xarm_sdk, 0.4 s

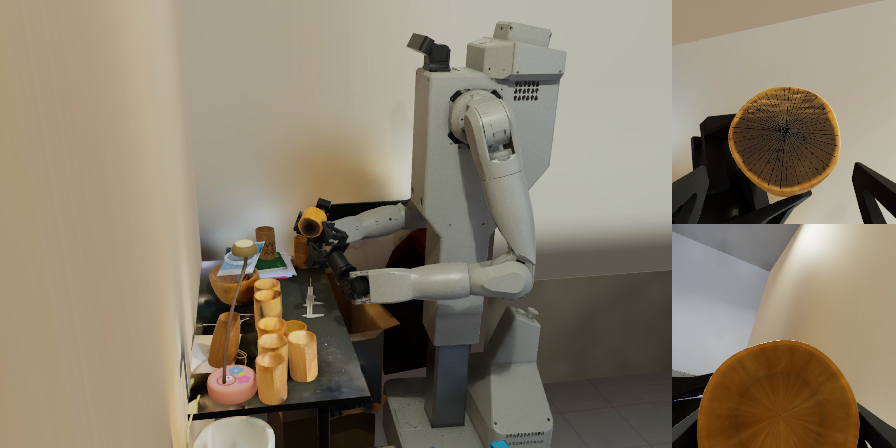R 468 35 299, 9 80 59, 92 -29 25, 74. L 455 83 273, 45 -72 52, -44 33 83, 89. Camera 573 1800 935, -9 -93 -34, -100 10 0
right.set_servo_cartesian([467.7, 35.0, 298.6, 23.3, -50.1, -125.8])
right.set_gripper_position(700)
left.set_servo_cartesian([455.1, 83.2, 272.9, 58.0, -10.0, 38.2])
left.set_gripper_position(843)

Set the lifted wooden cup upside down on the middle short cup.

right.set_servo_cartesian([468.0, 34.7, 297.9, 23.0, -50.0, -125.5])
right.set_gripper_position(552)
left.set_servo_cartesian([476.4, 54.3, 300.2, 57.5, -11.0, 37.4])
left.set_gripper_position(554)
